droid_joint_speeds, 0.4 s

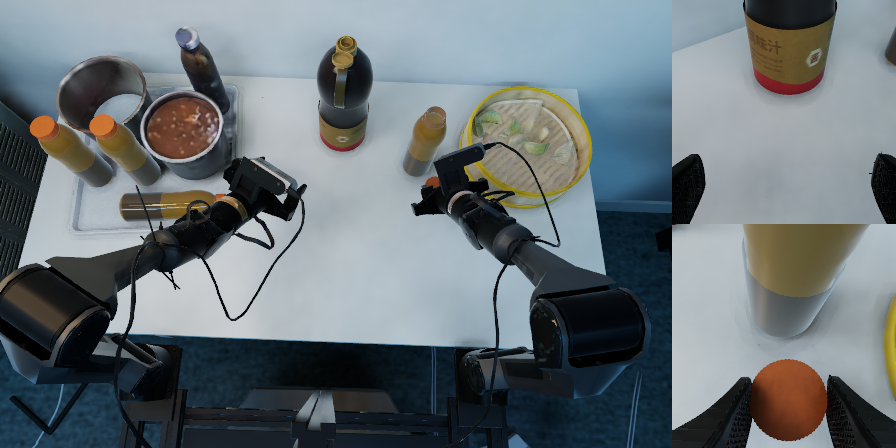R joints 9 91 -34 -22 -1 9, 348 -231 73, 61 12 -78, 33 -94 11, 41. L joints -30 93 -34 10 -24 -9, 343 77 121, 71 -47 -53, -56 -83 -2, 91. Camera -8 -26 895, 32 -1 -95, 1 -100 1

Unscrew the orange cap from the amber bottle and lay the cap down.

[-0.17, 0.23, 0.04, -0.75, -0.33, 0.61, 0.90, 0.19, -0.18, 0.19, 0.02, -0.05, 0.00, 0.07]
